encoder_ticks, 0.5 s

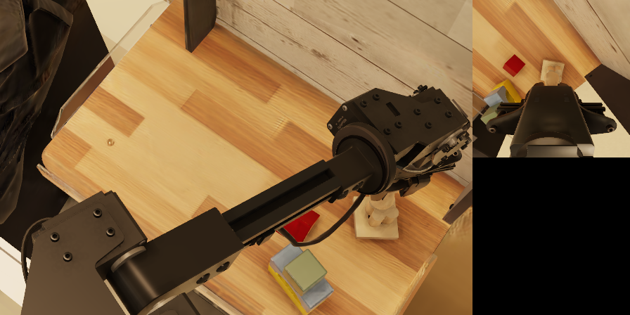R joints -18 13 11 2 66 -66, 321 -101 110, 1 0 -100, 73 -68 1, 19. Camera 74 -109 767, 27 19 -94, 59 -81 0
1839,2199,2170,2068,2793,1295,19

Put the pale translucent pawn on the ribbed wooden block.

1833,2234,2166,2061,2774,1291,0
